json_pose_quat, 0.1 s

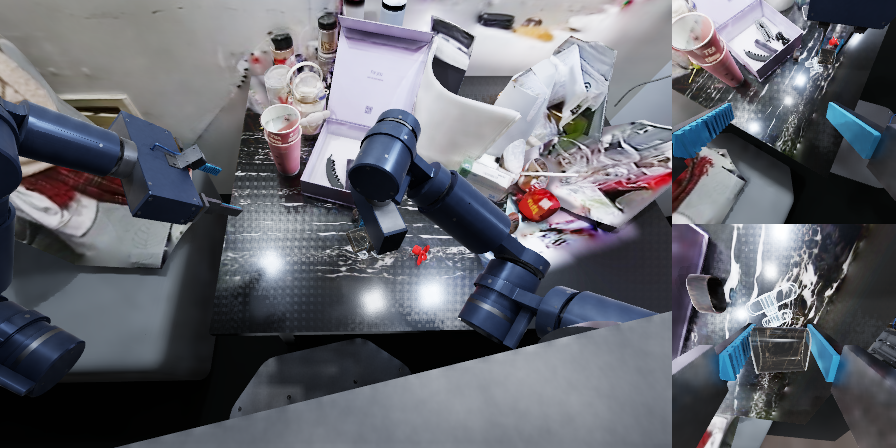R 437 -156 81, -2 4 -100, -99 -10 2, 46. L 500 99 248, 17 -55 -82, -95 -30 0, 91. Base. Head -12 62. Camera 152 -16 705, 47 -12 -88, -21 -98 2
{"right": {"position": [0.437, -0.156, 0.081], "rotation": [0.008, -0.741, 0.671, 0.023], "gripper": 0.046}, "left": {"position": [0.500, 0.099, 0.248], "rotation": [0.180, 0.769, -0.563, 0.242], "gripper": 0.091}, "base": [0.000, 0.000, 0.000], "head": [-0.207, 1.083]}

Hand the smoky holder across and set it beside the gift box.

{"right": {"position": [0.466, -0.147, 0.128], "rotation": [0.041, -0.764, 0.639, 0.077], "gripper": 0.040}, "head": [-0.207, 1.081]}
